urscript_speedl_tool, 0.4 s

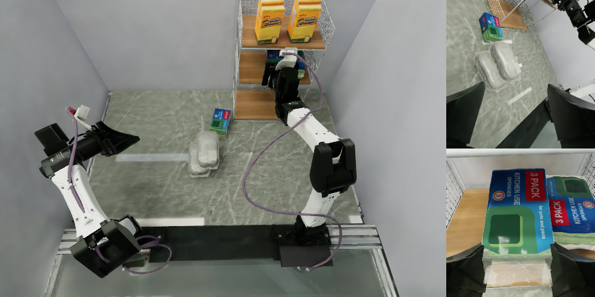R 215 651 736, 3 6 100, 100 -1 -3, 65. L -286 641 415, 67 17 72, 59 -71 -38, 83. Camera 951, 1 86 51, 100 -1 0

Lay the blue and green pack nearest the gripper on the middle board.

speedl(in_tool([-0.012, 0.017, 0.036, -0.01, 0.00, -0.01]), a=5) # right
rq_move(104) # right
speedl(in_tool([0.000, 0.000, 0.000, 0.00, 0.00, 0.00]), a=5) # left
rq_move(1) # left
